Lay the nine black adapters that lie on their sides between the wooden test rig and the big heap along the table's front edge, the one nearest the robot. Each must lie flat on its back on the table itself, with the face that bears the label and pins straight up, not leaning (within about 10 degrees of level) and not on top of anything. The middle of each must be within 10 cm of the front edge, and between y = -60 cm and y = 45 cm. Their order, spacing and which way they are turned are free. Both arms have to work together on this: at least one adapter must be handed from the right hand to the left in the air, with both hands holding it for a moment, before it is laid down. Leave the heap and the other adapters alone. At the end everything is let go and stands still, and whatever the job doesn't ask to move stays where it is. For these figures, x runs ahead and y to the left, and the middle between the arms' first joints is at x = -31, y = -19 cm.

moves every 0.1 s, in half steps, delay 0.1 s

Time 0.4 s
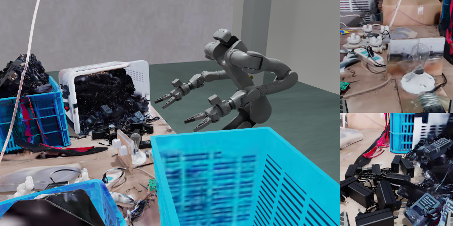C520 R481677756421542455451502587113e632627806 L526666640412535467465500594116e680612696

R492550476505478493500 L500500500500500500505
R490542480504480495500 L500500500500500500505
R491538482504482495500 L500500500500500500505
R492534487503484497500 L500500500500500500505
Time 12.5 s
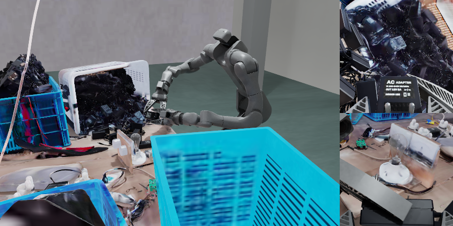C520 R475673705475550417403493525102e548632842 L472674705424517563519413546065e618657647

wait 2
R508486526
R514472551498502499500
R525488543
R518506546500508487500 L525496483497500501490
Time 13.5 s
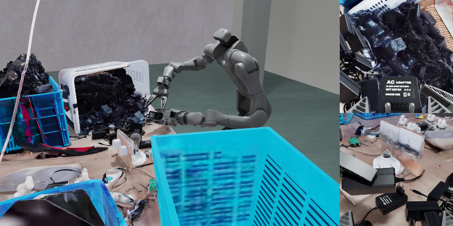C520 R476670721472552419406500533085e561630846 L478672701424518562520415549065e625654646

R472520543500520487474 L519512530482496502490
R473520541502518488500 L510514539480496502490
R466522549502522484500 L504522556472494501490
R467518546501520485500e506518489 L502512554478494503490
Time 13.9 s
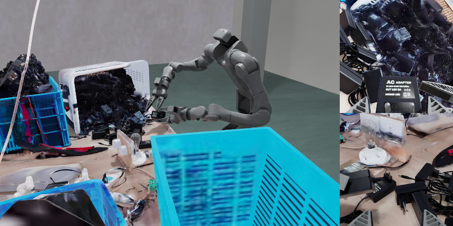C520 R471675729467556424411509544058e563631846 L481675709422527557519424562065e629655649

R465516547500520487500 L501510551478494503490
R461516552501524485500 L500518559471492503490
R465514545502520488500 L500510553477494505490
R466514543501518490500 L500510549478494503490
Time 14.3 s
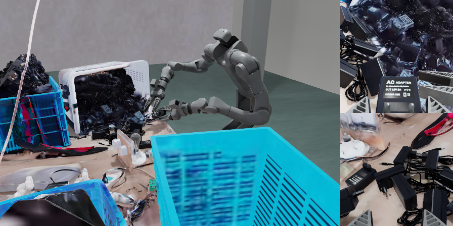C520 R466679738463561429420518557058e563634844 L481679721420535549518436575065e629657656

R462516548500522487500 L498516554471494503490
R468514544500520487500 L497506550475494504490
R474506531501514492500 L494506547475494504490
R479504524499510496500 L495510556473494503490
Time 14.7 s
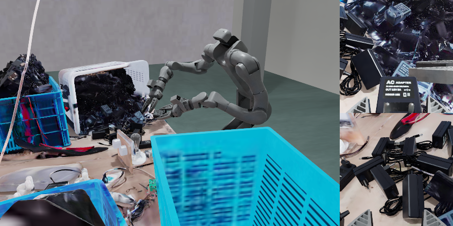C520 R461684746461565435430525567058e561636842 L482683734418543538516454587065e625661663

R481502519501508498500 L496508547477494505490
R488498511 L495512545475492504490
R492494506 L495518556471492503490
R494496504 L495512551476496502490
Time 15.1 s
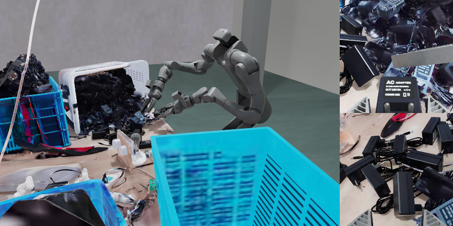C520 R459684748460566436432525569058e561637842 L483685744416547527513469594064e619663670

R495496502 L494512549475494504490
R495496502 L495516556471494505490
R495494502 L496514554478496503490
R495494502 L492526540480494502490e488494566
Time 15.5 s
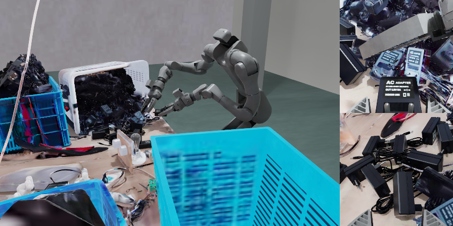C520 R459684748460566436432525569058e561637842 L483688756414549516511486599064e611664682

R494496504 L494544540478494503490e496492566
R492496504 L504538537487498500490
R493494502 L502540518
R493494502 L497544501
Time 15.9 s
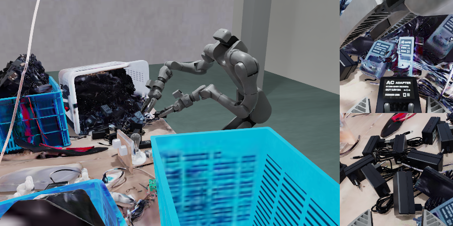C520 R459684748460566436432525569058e561637842 L482696763414550508508497600064e609663692

R495496502 L501546498e516498503
R495496502 L501538498e519498507
R495496502 L505534504
R495496502 L503522503
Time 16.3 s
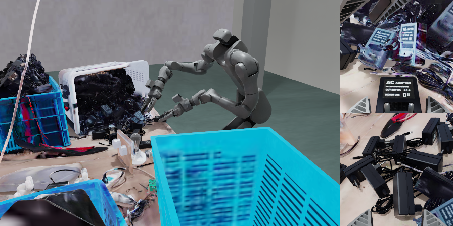C520 R459684748460566436432525569058e561637842 L482703763414550508508498600064e610663692

R495496502 L501516503
R495496502 L500516500
R495496502 L500516500
R497496503 L500514500
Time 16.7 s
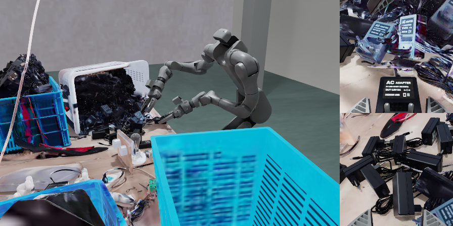C520 R459684748459566436432525569058e561637842 L482707763414550508507498600064e611663692

R497498501 L500512500
L500512500
L500514500
L500510500
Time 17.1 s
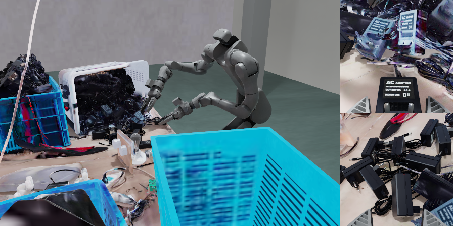C520 R458684749459566437432525569058e561637842 L482709763414550508507498600064e611663692

L500504500e508498507
Le508498507
hold
hold
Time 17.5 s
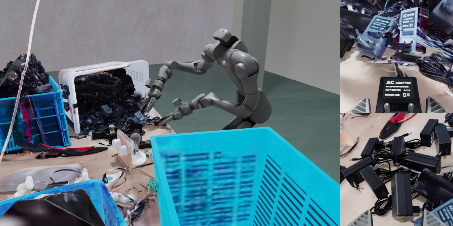C520 R458684749459566437432525569058e561637842 L482710763414550508507498600064e611663692

hold
hold
hold
hold
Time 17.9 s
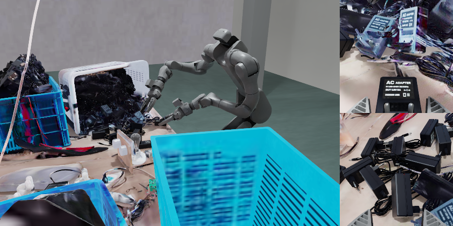C520 R458684749459566437433525569058e558636842 L482710763413550508508498600064e611663692

R496504494511496493512 L500506500
R491506488523490489512 L500512500
R478498490530486492507 L500508500497500501514
R472492490532488492500e363404505 L499502497497500501513
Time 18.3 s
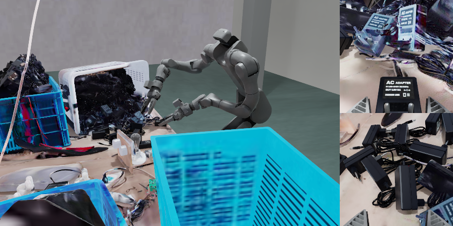C520 R460687746467574441431524569068e549633841 L482711763413549508508498600064e611663692

R467486497529490495500e387404503 L503480497500500500512
R452476509522494503500 L508460496500500500507
R460472499516494503500 L511446498500500500505
R472480495515494499500 L512442496498500499505
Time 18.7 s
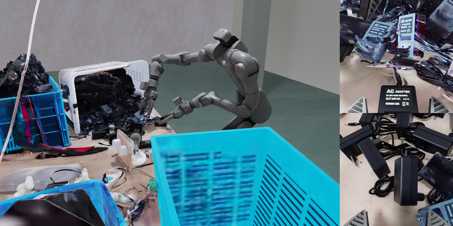C520 R459689745477586454428517567068e528621839 L483706763413549508508498600072e612663693

R469474491513496500500 L509450493
R473474486510496501500 L506460489503500499500
R481484487508496501500e456482474 L503466486
R485488488509494499500e459474479 L505470487503502497500
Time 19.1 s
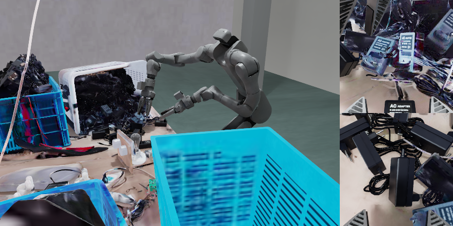C520 R457688744481591462426513566068e517620832 L484696762413549508508498600072e614663693

R474480495508496501500 L505478480504504495500
R477482492508496501500 L504482476506506496500
R487492489512496496500 L505486472508508494500
R481486489514494496500 L507488468508508494500e517502474
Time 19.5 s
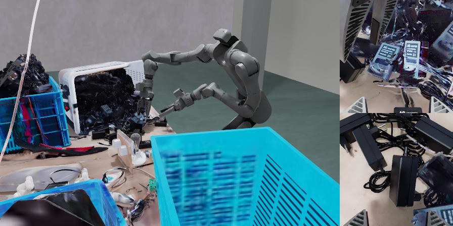C520 R457690743487594469424511564068e510616827 L484691757415550512511495599072e615663691

R465470486512494502500 L504490463508508494500e516502472
R468470482513494500500 L507494462508508494500
R474478484513494498500 L507494462510510495500
R469472481513494500500 L506494464511510493500
